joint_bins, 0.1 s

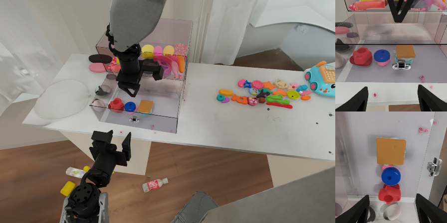R joints 40 -174 -6 105 44 30 -18, 563 -195 150, 3 2 -100, -62 79 0, 58. L joints 1 26 -31 -122 19 32 15, 473 -56 102, 57 -79 -25, -81 -58 0, 61. Torso joints -522. Base. Head -45 55. Camera 186 4 597, 41 -39 -82, -70 -71 0

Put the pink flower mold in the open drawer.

125 131 131 135 132 124 129 167 128 128 128 128 128 128 128 178 128 128 128 128 128 128
